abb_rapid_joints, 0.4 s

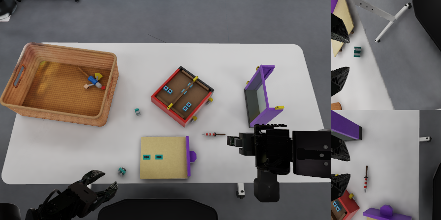R joints -103 -77 120 -135 46 -22 61, 354 -242 157, 34 1 -94, -4 100 0, 25. L joints 21 80 -34 -144 -119 -19 -31, 239 163 58, 50 -38 -78, 54 84 -6, 46. Camera 146 -6 872, 39 -1 -92, 2 -100 2
T_ROB_R: MoveAbsJ [-103.4,-77.2,119.8,-135.3,45.6,-22.5,60.9], vmax, fine, tool0;
T_ROB_R: g_MoveTo 24.7;
T_ROB_L: MoveAbsJ [21.3,80.3,-34.0,-143.7,-118.9,-18.9,-31.1], vmax, fine, tool0;
T_ROB_L: g_MoveTo 45.7;

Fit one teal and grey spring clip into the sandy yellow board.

T_ROB_R: g_MoveTo 25.1;
T_ROB_L: MoveAbsJ [19.4,75.9,-35.6,-145.2,-122.3,-26.1,-34.8], vmax, fine, tool0;
T_ROB_L: g_MoveTo 46.1;
